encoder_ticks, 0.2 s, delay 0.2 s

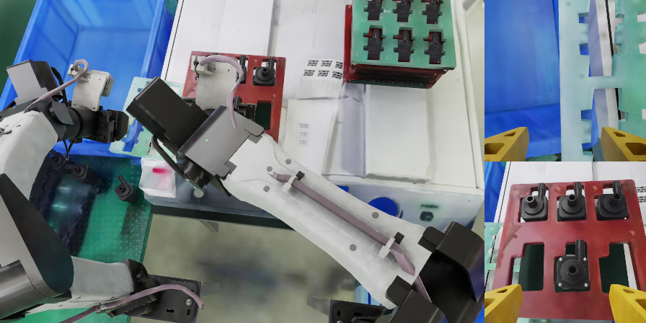R joints 58 107 95 -48 36 48, 321 106 364, 71 4 -70, 2 -100 -4, 61. L joints 29 92 56 -29 16 31, 337 367 239, 49 -4 -87, -9 -100 0, 50. Camera 54 6 880, 32 9 -94, 13 -99 -6
2708,3262,3131,1499,2457,2599,61,2376,3098,2685,1717,2232,2397,50

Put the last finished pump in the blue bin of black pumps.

2700,3287,3107,1522,2459,2585,62,2372,3100,2688,1717,2233,2394,49
